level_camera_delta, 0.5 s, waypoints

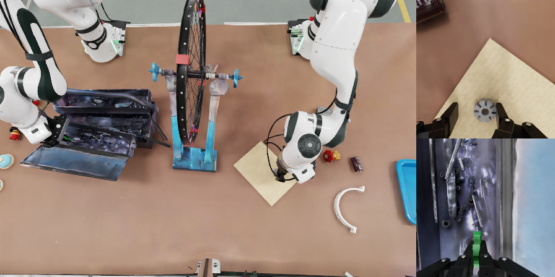R -600 942 334, -1 100 1, -17 1 -98, 10. L 282 1041 224, 0 100 2, -24 2 -97, 54. Camera 1062, -1 94 33, 100 1 0

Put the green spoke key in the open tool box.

R500500505500499499512 L498505490499501500499
